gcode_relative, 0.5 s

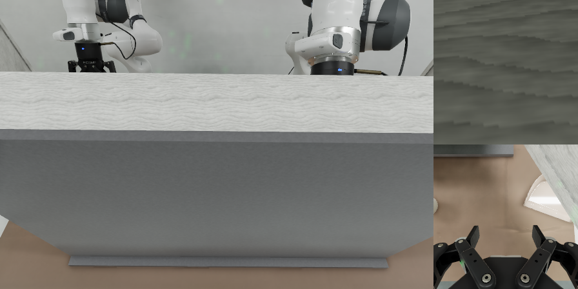R 374 -447 273, 47 0 -88, 0 -100 0, 87. L 773 176 486, 79 -7 -60, -8 -100 0, 77. Camera 1055 -30 879, -60 0 -80, -1 100 1

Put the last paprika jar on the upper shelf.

T1 G91 G1 X0.0 Y0.0 Z0.0 A0.0 B0.0 C0.0 S87.6
T2 G91 G1 X0.4 Y0.1 Z-0.1 A0.0 B0.0 C0.0 S35.6
